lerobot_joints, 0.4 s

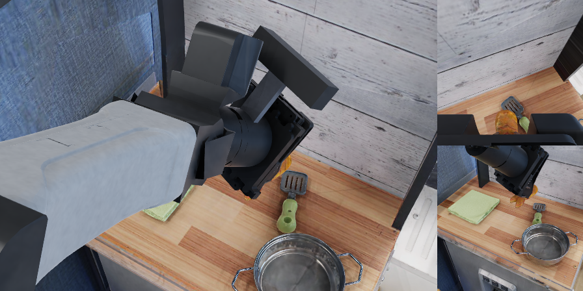R joints 7 79 41 -8 17 22, 342 4 78, 70 -22 -68, -36 -93 -7, 16. Camera 0 -141 605, 52 31 -79, 52 -86 0
{"j1.pos": 6.5, "j2.pos": 79.3, "j3.pos": 41.4, "j4.pos": -7.6, "j5.pos": 17.3, "j6.pos": 22.1, "grip.pos": 21}

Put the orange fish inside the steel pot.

{"j1.pos": -7.4, "j2.pos": 72.4, "j3.pos": 38.6, "j4.pos": -15.8, "j5.pos": 7.3, "j6.pos": 9.4, "grip.pos": 0}
